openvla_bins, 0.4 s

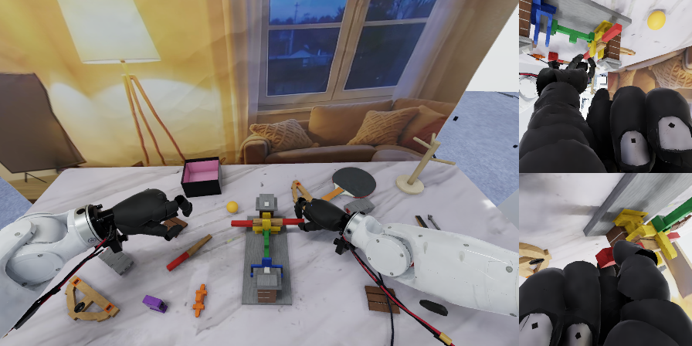R 112 135 638, -70 51 51, -2 69 -72, 11, tips -50 -119 188, -39 -137 194, -50 -116 104, -25 -109 113, -14 -106 107. L -170 107 501, 77 48 41, 35 -87 35, 19, tips -18 124 206, -6 139 204, -23 116 122, -2 109 119, 11 106 112. Camera 619, -2 -72 -69

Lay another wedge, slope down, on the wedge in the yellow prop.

129 128 128 127 127 129 33 128 128 128 128 127 129 128 128 128 128 128 128 128 128 128 128 128 128 128 128 128 60 128 128 128 128 128 128 128 128 128 128 128 128 128 128 128
